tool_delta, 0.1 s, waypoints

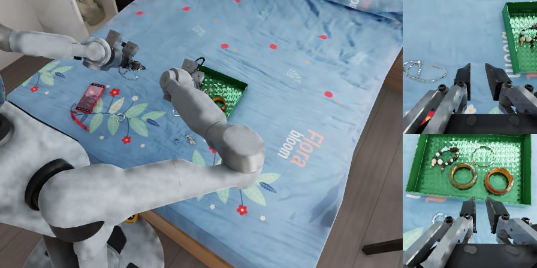R -9 885 764, 23 82 53, 92 0 -39, 17. L -257 871 913, 35 76 55, 84 0 -54, 24. Camera 1011, 0 84 55, 100 0 0

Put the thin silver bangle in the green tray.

R492499493501499500501 L500500500500500500501
